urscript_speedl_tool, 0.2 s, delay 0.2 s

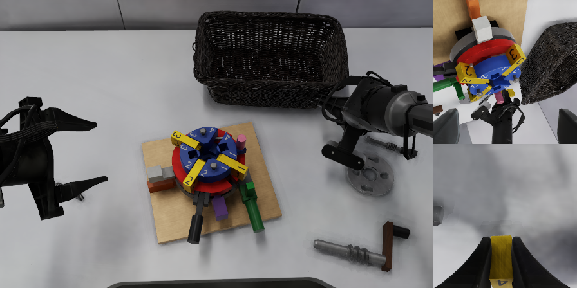R 270 664 434, 22 87 44, -90 0 44, 14. L -163 480 258, 58 68 45, -23 -39 89, 65. Camera 698, 1 87 50, 100 -1 0

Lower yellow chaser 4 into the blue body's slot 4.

speedl(in_tool([-0.050, -0.006, -0.080, -0.08, -0.05, 0.74]), a=5) # right
rq_move(255) # right
speedl(in_tool([0.000, 0.000, 0.000, 0.00, 0.00, 0.00]), a=5) # left
rq_move(87) # left
